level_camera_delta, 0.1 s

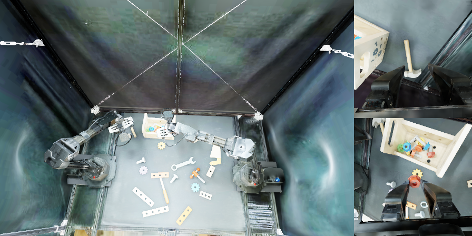R -58 1075 414, -37 90 22, 90 29 31, 24. L -311 1147 477, 5 100 8, -91 8 -41, 52. Camera 1246, 1 90 44, 100 -2 0

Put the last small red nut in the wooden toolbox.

R485507524500502502476 L500500500500500500499
